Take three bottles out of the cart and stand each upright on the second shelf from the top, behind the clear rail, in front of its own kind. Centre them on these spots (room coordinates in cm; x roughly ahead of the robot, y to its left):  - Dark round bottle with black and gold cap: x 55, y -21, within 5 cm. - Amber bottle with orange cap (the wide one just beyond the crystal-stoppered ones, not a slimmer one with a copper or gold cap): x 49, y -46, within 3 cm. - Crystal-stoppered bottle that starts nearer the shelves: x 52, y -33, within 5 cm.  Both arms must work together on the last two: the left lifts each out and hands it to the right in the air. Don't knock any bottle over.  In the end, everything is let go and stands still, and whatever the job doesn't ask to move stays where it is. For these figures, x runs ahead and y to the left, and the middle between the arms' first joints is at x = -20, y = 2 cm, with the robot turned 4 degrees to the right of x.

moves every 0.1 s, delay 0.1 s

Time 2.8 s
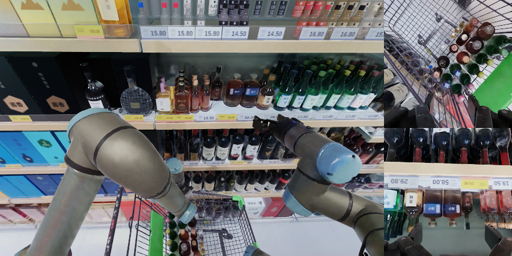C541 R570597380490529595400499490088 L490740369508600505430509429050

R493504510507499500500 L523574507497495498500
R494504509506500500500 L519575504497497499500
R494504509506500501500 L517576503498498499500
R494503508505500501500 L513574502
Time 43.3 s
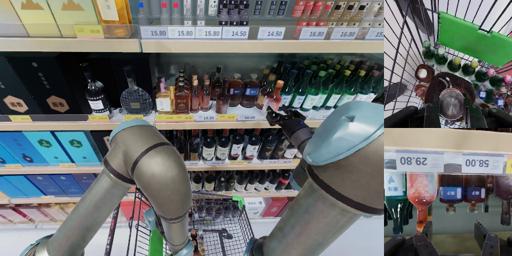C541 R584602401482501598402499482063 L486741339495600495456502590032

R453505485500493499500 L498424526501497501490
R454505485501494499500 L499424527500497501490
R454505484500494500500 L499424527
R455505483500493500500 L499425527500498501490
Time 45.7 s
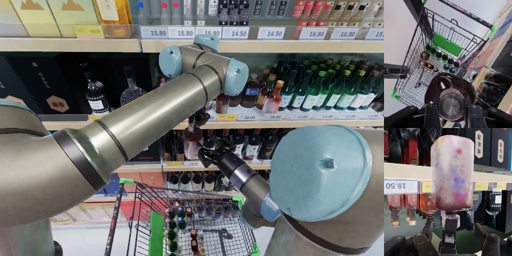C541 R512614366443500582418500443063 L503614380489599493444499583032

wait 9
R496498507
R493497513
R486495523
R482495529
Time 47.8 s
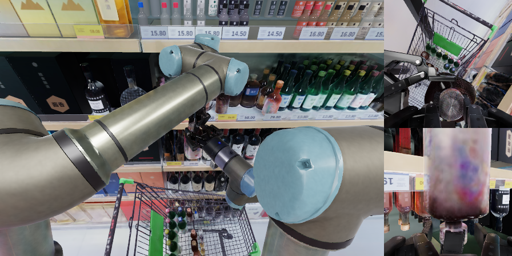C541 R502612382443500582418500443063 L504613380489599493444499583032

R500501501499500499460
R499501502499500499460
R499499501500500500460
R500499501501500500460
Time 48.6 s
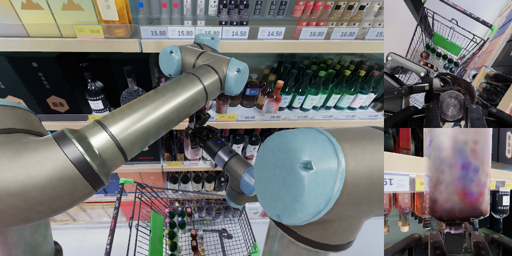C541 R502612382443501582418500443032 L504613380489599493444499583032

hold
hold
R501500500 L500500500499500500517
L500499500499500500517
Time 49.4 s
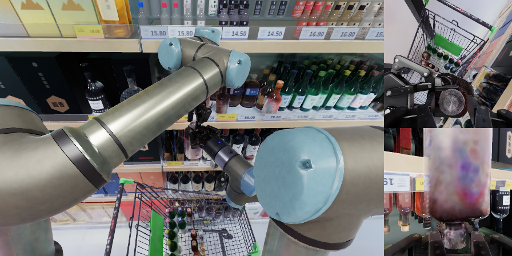C541 R502612382443501582418500443032 L503606379489599493444500583048

R509498502500502500490 L456473471
R518496505500503501490 L443485463
R538486509500506501490 L442496461
R550478512500508501490 L450496467
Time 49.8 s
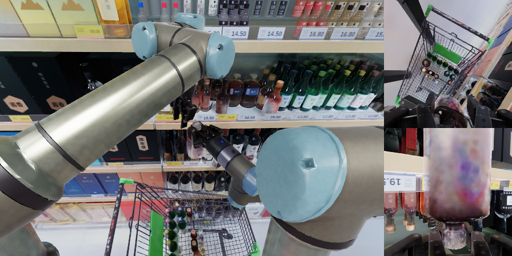C541 R508611384446501584416499446032 L485599367489599493444500583048

R559462514500511500490 L465498477
R558453514500511500490 L473499483
R557444513501511500490 L487501492
R557443514501510500490 L493501497
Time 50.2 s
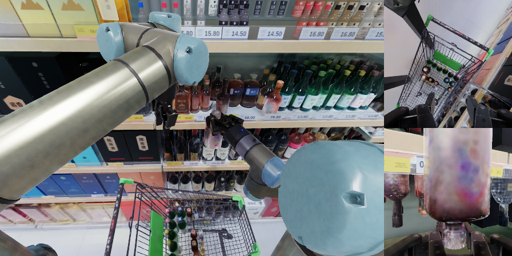C541 R532594390460501591409499460032 L475598360489599493444500583048

R559449518501511500490 L499502501
R562455522501512500490 L499502501
R566471531501512500490 L499502501
R568481536501512500490 L499502501
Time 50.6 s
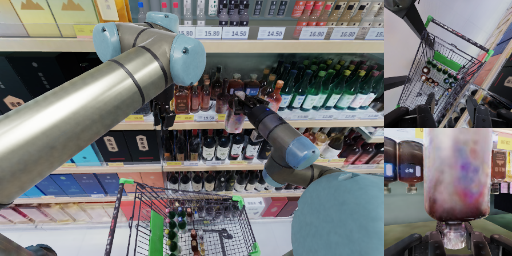C541 R555580399473500596404500473032 L475598360489599493444500583048

R558494550500510500490 L499502501
R547497560500509500490 L499502501
R526499571500505500490
R512499573
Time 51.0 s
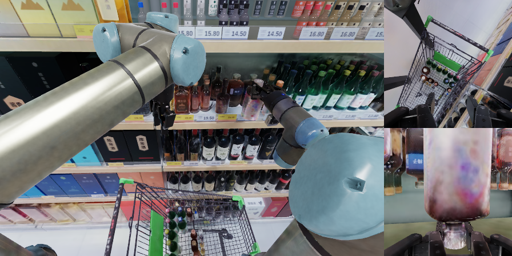C541 R570579417483500599401500483032 L475598360489599493444499583048

R499506562
R499514550
R498526525
R499531511
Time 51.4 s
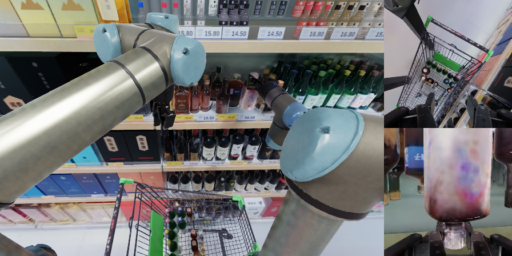C541 R570585436483500598402500483032 L475598360488599493444499583048

R499529499
R500523500
R499515500
R499514500
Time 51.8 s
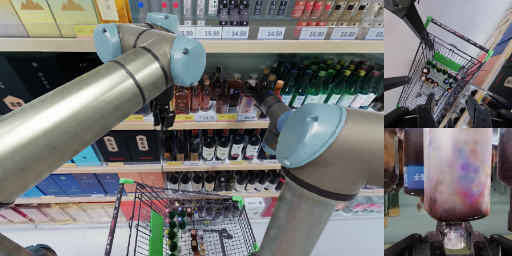C541 R570593436483500599401500483032 L475598360488599493444499583048

R499508500
R500503500
hold
hold
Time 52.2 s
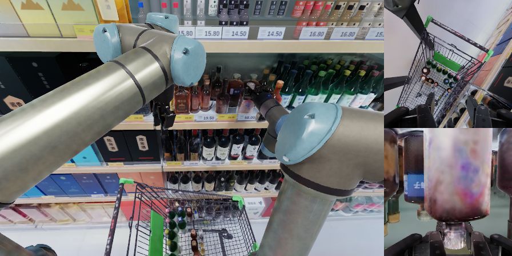C541 R570595436483500598402499483032 L475598360488599493444499583048

R499500500500500500529
R500500500500500500529
R500500499500500500529
R500501498500500500519
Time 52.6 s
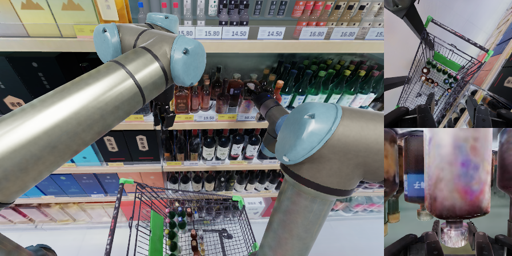C541 R570595436483500598402500483058 L475598360488599493444499583048

R501500490500500500506
R503499482
R506496465
R509496453
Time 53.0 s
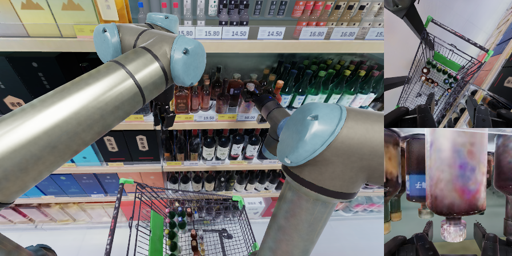C541 R572595428483500598402500483061 L475598360488599493444499583048

R510495441
R511495438
R510495444
R509496452
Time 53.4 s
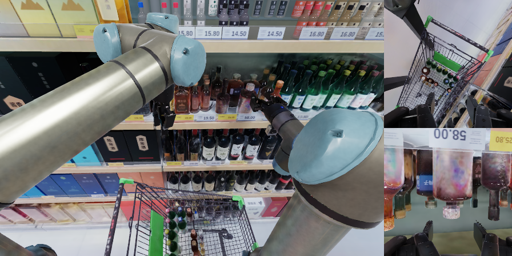C541 R575593409483500598402500483061 L475598360488599493444499583048

R506497467
R504498475
R502499488
R500500495
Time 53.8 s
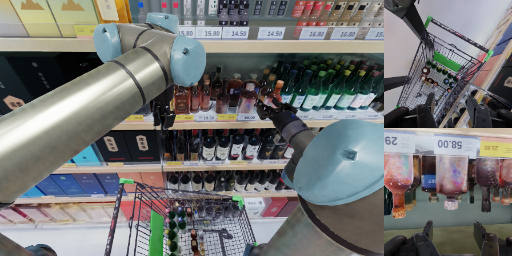C541 R577592399483500598402500483061 L475598360488599493444499583048

hold
hold
hold
hold
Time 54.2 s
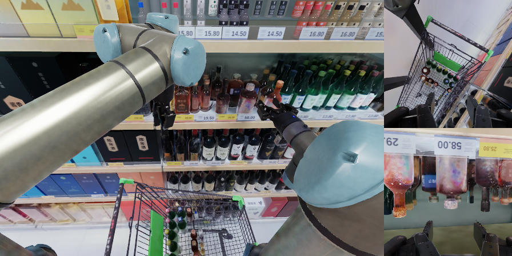C541 R577592399483500598402500483061 L475598360488599493444499583048

hold
hold
hold
hold
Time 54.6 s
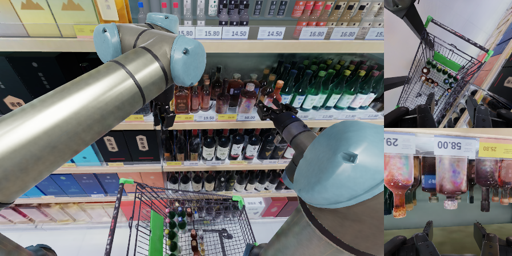C541 R577592399483500598402500483061 L475598360488599493444499583048

hold
hold
hold
hold
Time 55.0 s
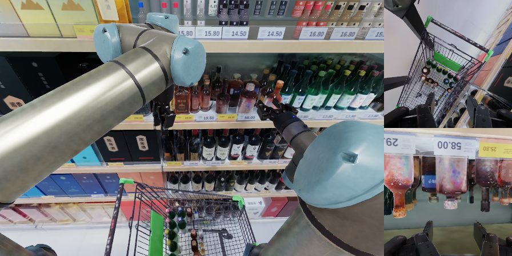C541 R577592399483500598402500483061 L475598360488599493444499583048

done
